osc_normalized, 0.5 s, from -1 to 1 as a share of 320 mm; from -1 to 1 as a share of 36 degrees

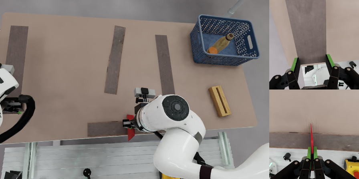R 257 44 60, 2 13 -99, 1 -99 -13, 5. L 313 489 103, 0 0 -100, 2 -100 0, 64. Camera 146 208 857, 31 -21 -93, -5 -98 20

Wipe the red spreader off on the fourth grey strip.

[0.000, -0.147, -0.001, 0.000, 0.000, 0.000, 1.00, 0.000, 0.000, 0.000, 0.000, 0.000, 0.000, 0.44]
